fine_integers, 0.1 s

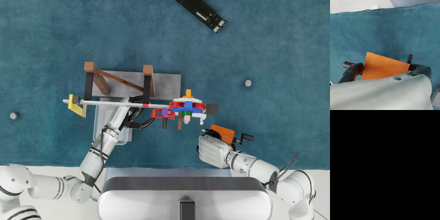R 307 -156 99, 28 -37 -89, 16 93 -33, 80, tips -1 84 129, -8 152 138, -14 82 80, -29 82 69, -48 84 66. L 389 48 182, -4 -100 4, 100 -4 -4, 26, tips -5 97 111, 14 119 137, 14 82 75, 29 81 63, 47 85 58. Camera 218 13 1135, 19 0 -98, 0 -100 0
30671,-15583,9914,1581,27796,-5194,8002,-71,8415,12929,-802,15171,13813,-1367,8221,8003,-2911,8190,6867,-4822,8426,6601,38881,4820,18232,11872,11933,-12912,2558,-467,9740,11052,1365,11874,13686,1384,8212,7550,2884,8128,6349,4679,8517,5817

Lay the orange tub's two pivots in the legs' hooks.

29039,-9504,9891,1353,26524,-4336,6178,-72,8394,12944,-807,15127,13821,-1359,8224,7981,-2911,8190,6867,-4822,8426,6600,38876,4806,18256,11873,11928,-12909,1005,-456,9703,11109,1365,11830,13672,1384,8212,7550,2884,8128,6349,4679,8517,5816
